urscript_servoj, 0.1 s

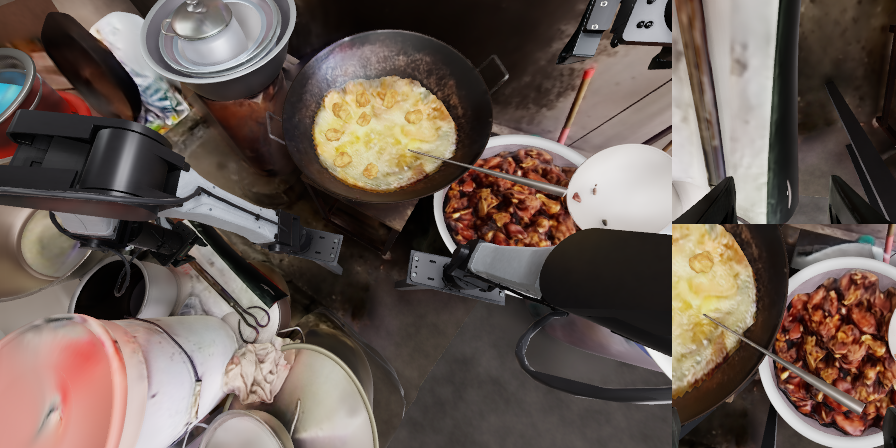R joints -14 76 99 -84 -5 -10, 272 -242 556, 49 -3 -87, -4 -100 1, 98. L joints 106 105 59 -43 -2 37, -88 485 239, -4 1 -100, 93 -37 -4, 46. Camera -84 4 798, 26 19 -95, 24 -96 -12
servoj([-0.2371, 1.3272, 1.7234, -1.4642, -0.0868, -0.1773]) # right
rq_move(0) # right
servoj([1.8421, 1.8319, 1.0269, -0.7467, -0.0374, 0.6508]) # left
rq_move(136) # left

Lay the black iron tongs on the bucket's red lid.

servoj([1.9250, 1.8851, 0.9880, -0.6498, -0.0355, 0.7609]) # left
rq_move(137) # left
